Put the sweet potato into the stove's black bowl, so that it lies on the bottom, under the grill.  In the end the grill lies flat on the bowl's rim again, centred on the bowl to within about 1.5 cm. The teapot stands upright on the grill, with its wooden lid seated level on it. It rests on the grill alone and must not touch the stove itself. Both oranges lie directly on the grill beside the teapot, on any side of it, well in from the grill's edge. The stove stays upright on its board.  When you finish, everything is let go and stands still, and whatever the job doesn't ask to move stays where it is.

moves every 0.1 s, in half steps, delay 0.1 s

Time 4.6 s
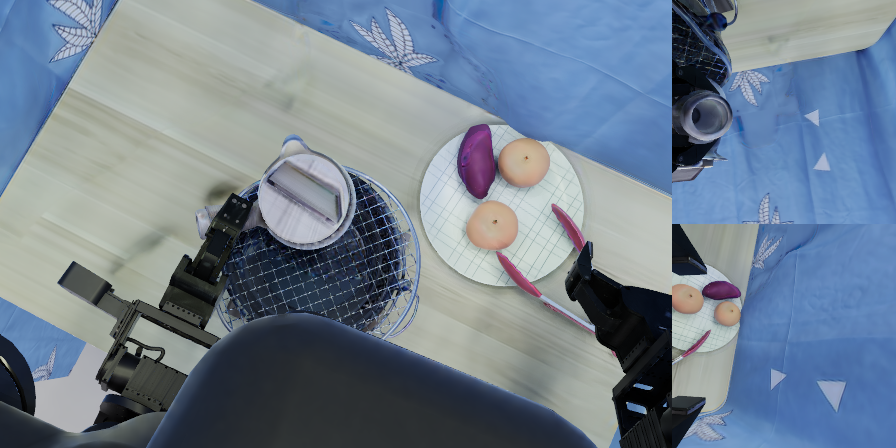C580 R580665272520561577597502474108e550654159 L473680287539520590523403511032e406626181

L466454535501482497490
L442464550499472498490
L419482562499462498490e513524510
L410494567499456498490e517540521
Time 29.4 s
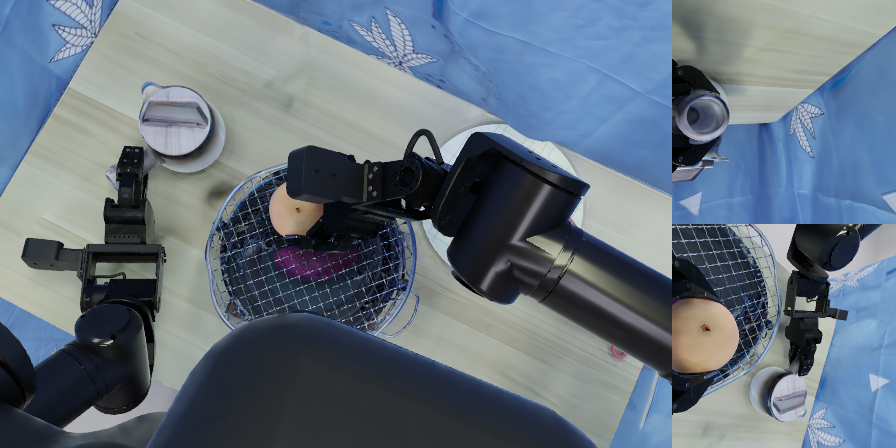C580 R488693286432573503505500600065e589629231 L428725314496525597513404526033e404648212

R501498502500502500522 L500488500
R501498502500502500522 L500476500
R500498500500500500517 L502452499
R500498500500500500505 L504432500503504501490
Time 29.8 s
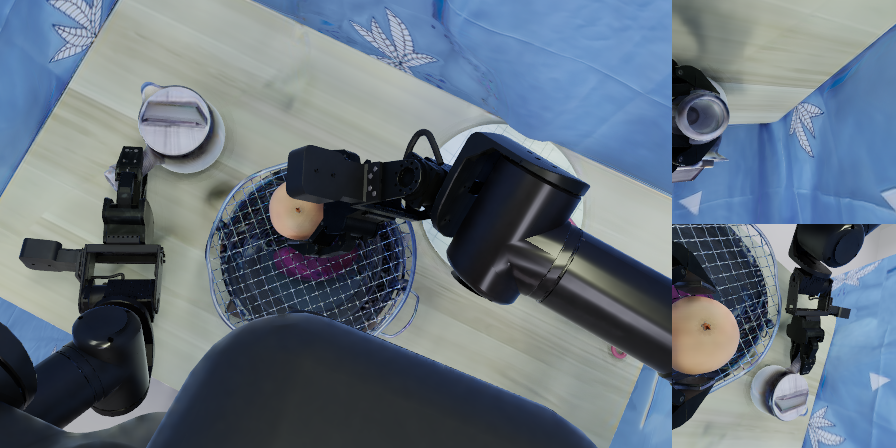C580 R488693287432573504506500600083e589629231 L428723313496527596513405527033e402646212

R504488500 L510406494504514500490
R508476499 L515388488504522500490
R520456501 L523374476503532501490e419408474
R526442501 L529368469502538499490e417390481
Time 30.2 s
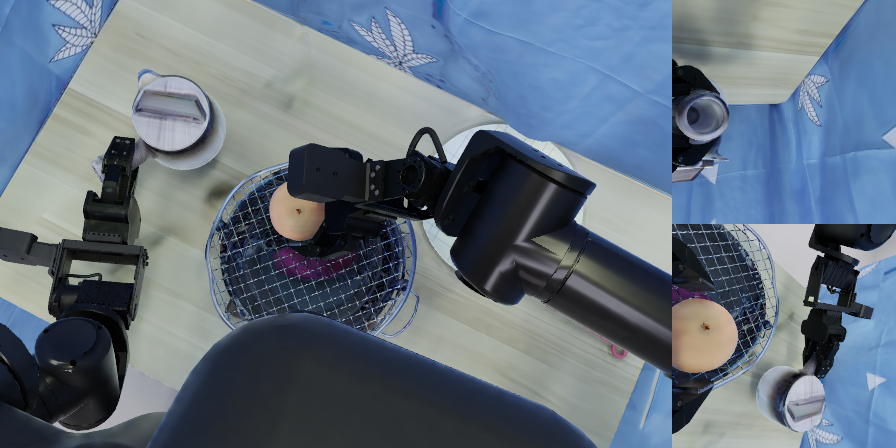C580 R489688286432573503505501600086e591627230 L432701311511526596517404524033e388632209

R539446500502508499500 L535370463502542499490
R548456496502514499500 L540372461503546501490
R575482488501530497500 L552378452503550501490
R597500484501544497500 L558384445501552502490
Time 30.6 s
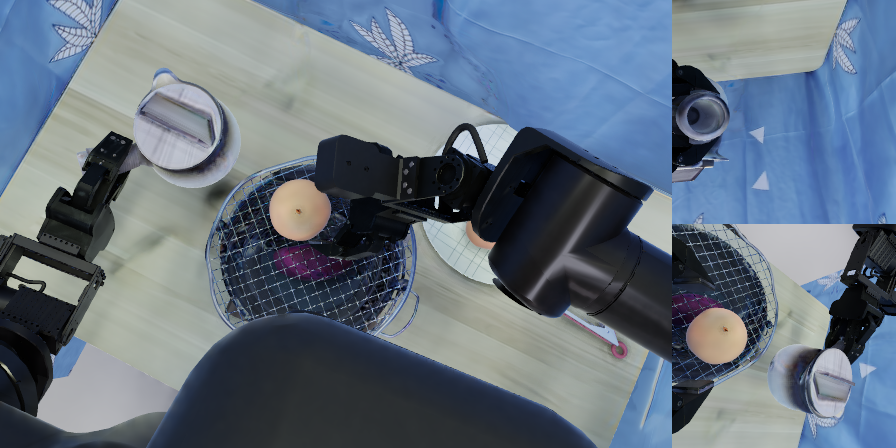C580 R497680286433573510514499599086e597624225 L439680304537526589523404518033e374611210

R618524473499554496500 L563408437500552500490e470378522
R628534476499562496500e540514366 L567426435502550499490e485404512
R629550478495564498505e525516372 L561458436503546501490
R624560482494562500505 L565478436503546501490
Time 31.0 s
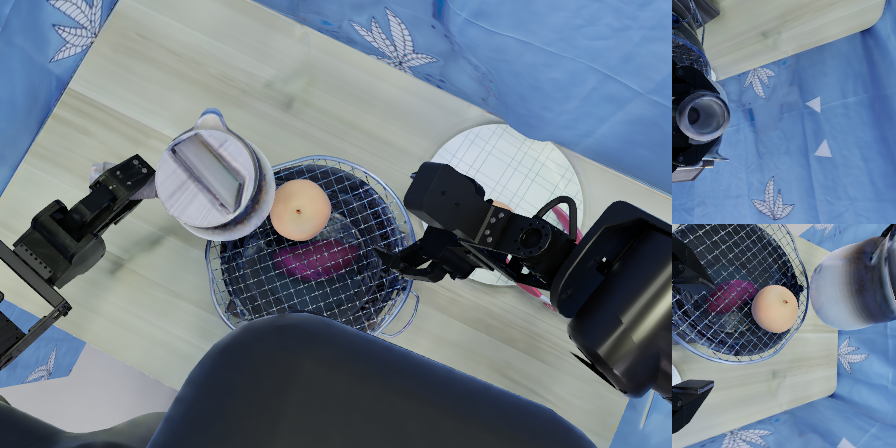C580 R521684283444575536551497586086e607625204 L453664291566526571528404509033e368589216

R618576484493560498506 L566512432500548500490
R614588484490560495500 L565532430499550498490
R600596481486558497500 L550554442500542500490e495544560
R592598482486556497500 L538558455502534499490e501554553
